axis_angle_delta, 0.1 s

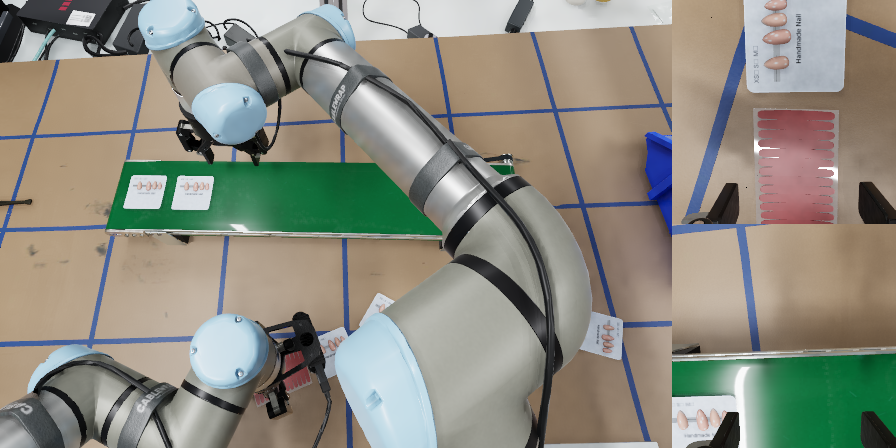R 613 194 130, 0 0 -100, -10 -100 0, 83. L 242 120 42, 0 0 -100, -94 -35 0, 79. Camera 173 -22 811, 41 4 -91, -2 -100 -5

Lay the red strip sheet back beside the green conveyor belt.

right position: 0.0 0.0 0.0; gripper: 8.3
left position: 0.0 0.0 -3.1; rotation: 0.62 0.79 -0.03 0.1; gripper: 7.9
